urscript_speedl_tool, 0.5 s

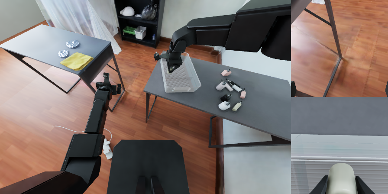R 149 394 416, 0 100 1, -2 -1 100, 29. L -233 511 393, -7 52 85, 99 13 0, 99. Base. Camera 439, 0 87 50, 100 -1 0

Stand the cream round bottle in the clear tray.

speedl(in_tool([0.000, 0.000, 0.014, 0.00, 0.00, 0.00]), a=5) # right
rq_move(200) # right
speedl(in_tool([0.000, 0.000, 0.000, 0.00, 0.00, 0.00]), a=5) # left
rq_move(3) # left
set_base([0.000, 0.000, 0.000])
